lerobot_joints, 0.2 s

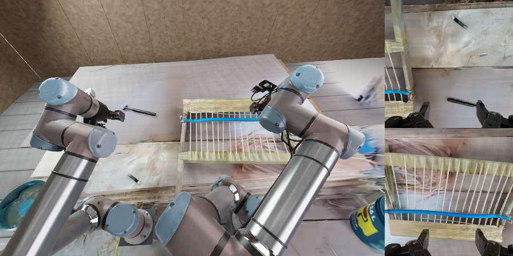R joints 45 -127 111 -96 -71 -41, 375 -344 525, 48 -2 -88, 1 100 -2, 71. L joints 71 -126 112 -102 -82 -15, 371 331 521, 47 -1 -89, 3 100 0, 72. Camera -126 -23 1049, 63 0 -78, -4 -100 -3
{"right_j1.pos": 44.8, "right_j2.pos": -126.6, "right_j3.pos": 111.0, "right_j4.pos": -96.0, "right_j5.pos": -71.0, "right_j6.pos": -40.8, "right_grip.pos": 81, "left_j1.pos": 71.0, "left_j2.pos": -126.4, "left_j3.pos": 112.3, "left_j4.pos": -101.9, "left_j5.pos": -82.2, "left_j6.pos": -15.0, "left_grip.pos": 82}

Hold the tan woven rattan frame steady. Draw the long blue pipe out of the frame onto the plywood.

{"right_j1.pos": 43.1, "right_j2.pos": -121.2, "right_j3.pos": 111.8, "right_j4.pos": -100.7, "right_j5.pos": -71.5, "right_j6.pos": -42.6, "right_grip.pos": 75, "left_j1.pos": 65.0, "left_j2.pos": -121.3, "left_j3.pos": 112.7, "left_j4.pos": -105.0, "left_j5.pos": -82.1, "left_j6.pos": -12.1, "left_grip.pos": 62}
